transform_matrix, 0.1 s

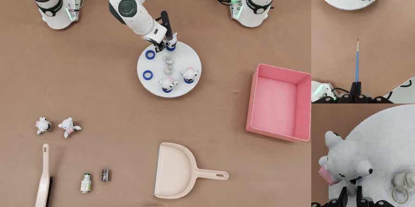R 238 39 111, -18 35 -92, 97 20 -11, 18. L -5 246 354, 11 -7 -99, -57 -82 0, 3. Camera 871 32 1047, -34 -2 -94, 0 100 -2
right matrix: -0.143 0.973 -0.180 0.238 0.915 0.199 0.350 0.039 0.376 -0.114 -0.919 0.111; gripper: 0.018
left matrix: 0.812 -0.574 0.108 -0.005 -0.569 -0.819 -0.073 0.246 0.131 -0.002 -0.991 0.354; gripper: 0.003

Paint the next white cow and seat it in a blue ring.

right matrix: -0.150 0.972 -0.181 0.235 0.910 0.208 0.360 0.038 0.387 -0.111 -0.915 0.110; gripper: 0.000
left matrix: 0.811 -0.575 0.107 -0.003 -0.571 -0.818 -0.071 0.246 0.128 -0.004 -0.992 0.352; gripper: 0.000
